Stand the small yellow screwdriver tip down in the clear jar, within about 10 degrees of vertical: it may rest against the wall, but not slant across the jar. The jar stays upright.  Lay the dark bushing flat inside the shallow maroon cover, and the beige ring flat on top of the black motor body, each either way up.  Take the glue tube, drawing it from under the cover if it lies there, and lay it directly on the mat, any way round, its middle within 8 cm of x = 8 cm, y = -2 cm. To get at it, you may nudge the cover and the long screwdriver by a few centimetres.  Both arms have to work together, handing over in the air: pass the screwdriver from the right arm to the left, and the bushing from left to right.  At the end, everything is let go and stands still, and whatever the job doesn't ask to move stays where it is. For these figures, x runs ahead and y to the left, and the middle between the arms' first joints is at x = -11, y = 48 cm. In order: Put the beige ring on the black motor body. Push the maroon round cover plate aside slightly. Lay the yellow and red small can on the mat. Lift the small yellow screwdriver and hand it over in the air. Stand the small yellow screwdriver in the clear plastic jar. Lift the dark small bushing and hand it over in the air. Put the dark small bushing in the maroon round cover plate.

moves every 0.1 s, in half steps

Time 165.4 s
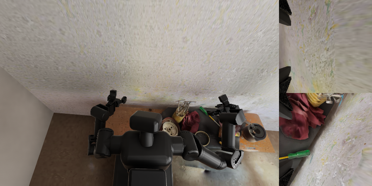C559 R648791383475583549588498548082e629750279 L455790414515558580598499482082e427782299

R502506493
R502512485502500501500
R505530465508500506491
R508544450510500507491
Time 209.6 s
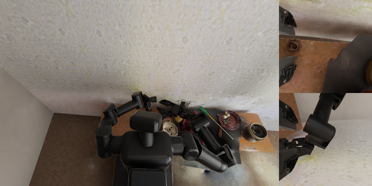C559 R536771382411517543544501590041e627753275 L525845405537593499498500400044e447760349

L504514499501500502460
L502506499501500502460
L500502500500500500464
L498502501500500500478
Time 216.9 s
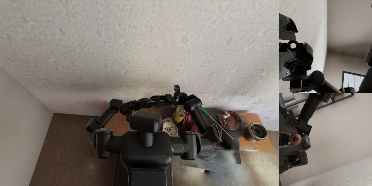C559 R519750377402490485482534592023e618761312 L521750377581441497558580482024e421770327

L500498500500500500524
L500500500500498500521
L500502500500498500510
L498504501
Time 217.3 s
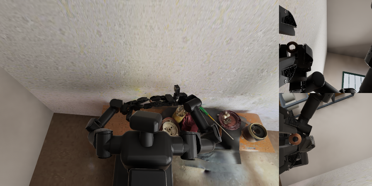C559 R519750377402490484482534592023e618760312 L521749377580440497558579483045e421770327

L498506501
L498506501
L498506501
R511496503 L489514499
R523494506 L479520500
R555492511502508493490 L459536501
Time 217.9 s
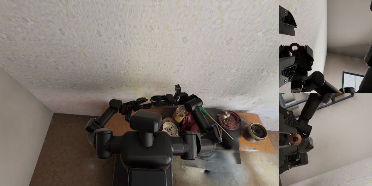C559 R522750378402491485483535592023e620758310 L518751377580440497559579483045e420770327

R579494513504514486490 L442548502
R594498508508526477490 L441552505
R596504499511534472490 L445548503
R586506494511530472490 L461534503e481484507
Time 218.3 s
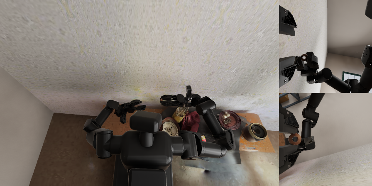C559 R540750380400508504506530595023e631747297 L507760378580440498559579483045e417768326

R573506492510526476490 L476522503e482482509
R569504495508526479490e509480424 L492510500
R569504495508526477490e498500428 L498506499
R580502496509530474490
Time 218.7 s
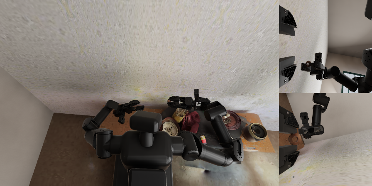C559 R555752379406523523529522593023e634743282 L505762378580440498559579483045e415766327

R591502497511534472490
R609504496513540467490
R621504494514546461490 Le492490509
R625502493516548460490 Le492488509
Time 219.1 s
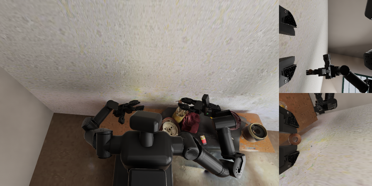C559 R578753379425541552558503581023e628746265 L505762378580440498559579483045e414766328

R624502491516546460490
R628508490512548461490
R631512491512550463490
R631518491511552466490
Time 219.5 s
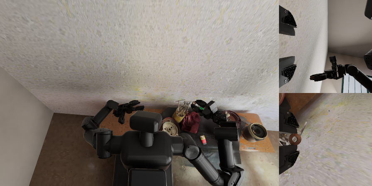C559 R605756378462551577581477554023e619748251 L505762378580441498558579483045e414765328

R630524489508552471490
R630530489505552476490
R629538492505554480490e464526483
R624546491504554486490e469536501
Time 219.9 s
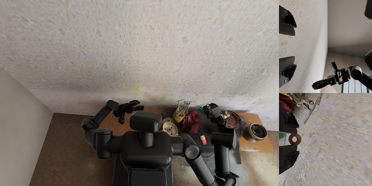C559 R634762376505550586589459518023e612751245 L505762378580441498558579483045e414765328

R617550495504552493490 Le494490508
R619558495504554499490 Le494490508
R619564495503554503490
R615570496503554510490
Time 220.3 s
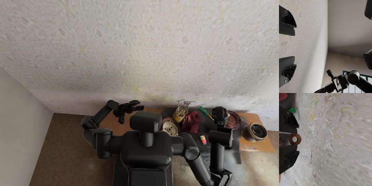C559 R660773375539548579589458481023e608761252 L505762378580441498558579483045e413764329

R616572498504554513490
R613578501505554517490
R611582501506554521490
R605586503506554527490
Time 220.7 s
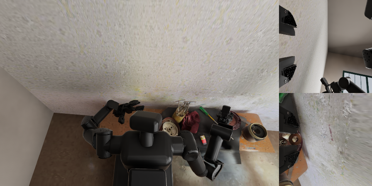C559 R683789374561552560579469447023e606772271 L505762378580441498558579483045e413764329

R604590501507554531490
R601590502509552531490
R596592501509550533490
R586582502509546531490
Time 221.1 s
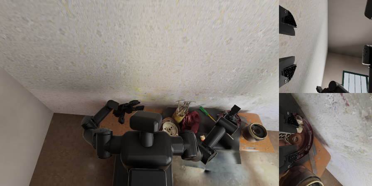C559 R703807373567563539559487420023e606775295 L505762378580441498558579483045e413764329

R582572501508542527490
R567560501507534523490
R556554500506530521490
R538538502504522513490
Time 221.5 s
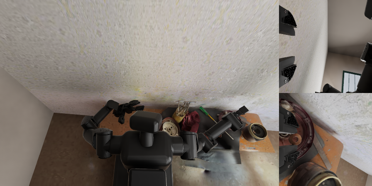C559 R717818373565571526539497408023e610768311 L505762378580441498558579483045e413764329

R521524502503514510490
R509512502502506506490
R508500498
hold
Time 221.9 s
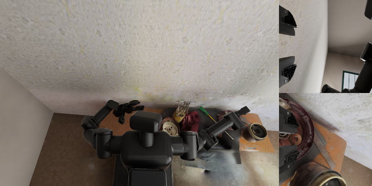C559 R718820373564573524536499407023e612765314 L505762378580441498558579483045e413764329

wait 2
R504510501
R507520502
R510544505
R515558508
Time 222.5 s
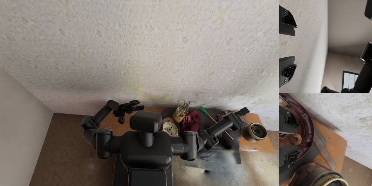C559 R721825374565573524535499406023e613764315 L505762378580441498558579483045e413764329

R510562505
R506556505
R505544503
R502536501
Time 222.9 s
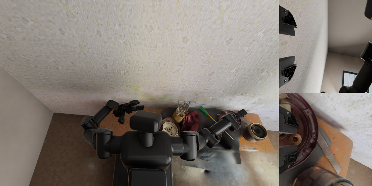C559 R723835374564573524535499406023e616761316 L505762378580441498558579483045e413764329

R501528502
R501522504
R499512502
R499504502
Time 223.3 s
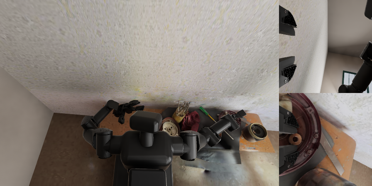C559 R723839375564573523535499406023e617759318 L505762378580441498558579483045e413764329

hold
hold
hold
R501498502502498499514
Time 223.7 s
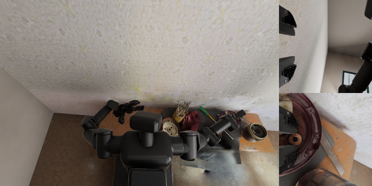C559 R723839375564573524536499407024e617759318 L505762378580441498558579483045e413764329

R500498500500498500510
R499500498500500500509
hold
hold
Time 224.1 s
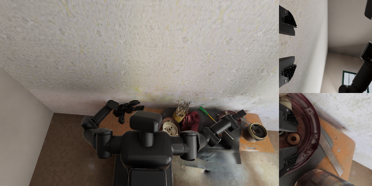C559 R723838375564573524536500407032e617759317 L505762378580441498558579483045e413764329

R498504499
R498504499
R496492499
R493482498
R488458495
R486438494
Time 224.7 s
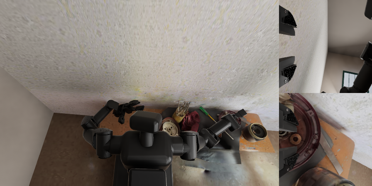C559 R721833374563574524536500407033e614763315 L505762378580441498558579483045e413764329

R481422491501500498507
R474418489501500498507
R469430488499500498513
R470436490501500498510
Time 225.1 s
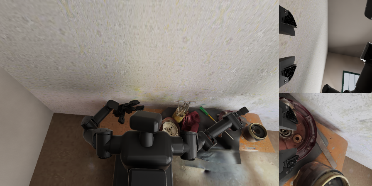C559 R715819372564573524536499407042e610768313 L505762378580441498558579483045e413764329

R477456494502500499509
R486472494500500500505
R494488495
R496498501
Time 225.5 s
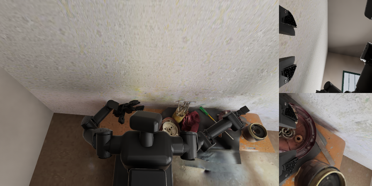C559 R713814371564573524536499407049e608769313 L505762378580441498558579483045e413764329

hold
hold
hold
hold
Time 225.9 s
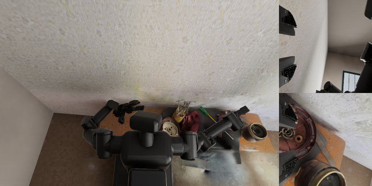C559 R713814371564573524536499407049e608769313 L505762378580441498558579483045e413764329

hold
hold
hold
hold
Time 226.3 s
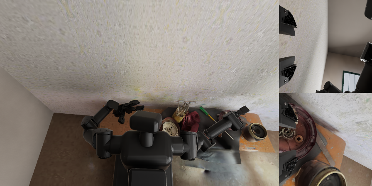C559 R713814371564573524536499407049e608769313 L505762378580441498558579483045e413764329

hold
hold
hold
hold
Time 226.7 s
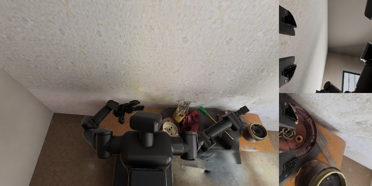C559 R713814371564573524536499407049e608769313 L505762378580441498558579483045e413764329

done
